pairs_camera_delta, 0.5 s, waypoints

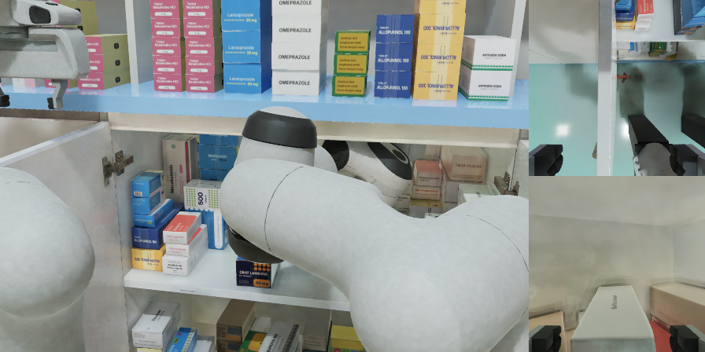R 300 -88 1256, 58 -16 80, 81 21 -55, 78. L -363 -116 813, 0 96 29, 98 6 -20, 78. Camera 563, 0 -96 -29

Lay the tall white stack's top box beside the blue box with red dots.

R: position x=+9 y=+1 z=+16 rotation rx=-2.2 ry=-0.3 rz=+0.2 grip=+1 | L: position x=+0 y=+0 z=+0 rotation rx=-0.1 ry=+0.0 rz=+0.0
